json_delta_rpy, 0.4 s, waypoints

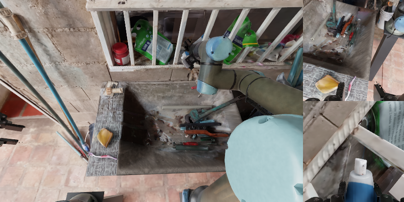R 688 -208 267, 75 6 -66, 48 64 60, 36. L 230 401 362, 4 -71 -71, -97 -20 15, 41. Camera 83 14 773, 52 -3 -85, -3 -100 1

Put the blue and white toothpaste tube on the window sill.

{"right": {"position": {"x": 23.3, "y": -5.3, "z": -7.6}, "rotation": {"roll": 10.6, "pitch": 0.6, "yaw": -19.1}, "grip": 0.00}, "left": {"position": {"x": -0.1, "y": 0.1, "z": -0.1}, "rotation": {"roll": 0.1, "pitch": -0.1, "yaw": 0.0}}}
